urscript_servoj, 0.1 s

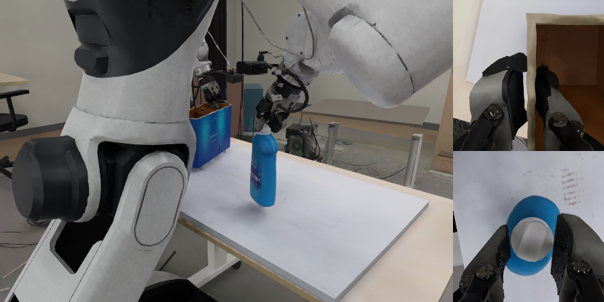R joints -101 -34 74 -138 -47 -35 61, 203 -119 215, 7 57 -82, 99 -14 -1, 33. L joints 24 -37 -7 -71 41 -46 -26, 462 291 148, 14 -41 -90, -94 -33 1, 3. Camera -399 -588 416, 67 66 -33, 70 -71 0
servoj([-1.7596, -0.5880, 1.2850, -2.4137, -0.8182, -0.6024, 1.0568]) # right
rq_move(186) # right
servoj([0.4221, -0.6473, -0.1203, -1.2389, 0.7106, -0.8011, -0.4547]) # left
rq_move(248) # left

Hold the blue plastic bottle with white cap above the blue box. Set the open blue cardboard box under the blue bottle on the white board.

servoj([-1.7600, -0.5843, 1.2932, -2.4220, -0.8122, -0.5998, 1.0559]) # right
rq_move(255) # right
servoj([0.3986, -0.6450, -0.0887, -1.2408, 0.6985, -0.7955, -0.4426]) # left
rq_move(255) # left
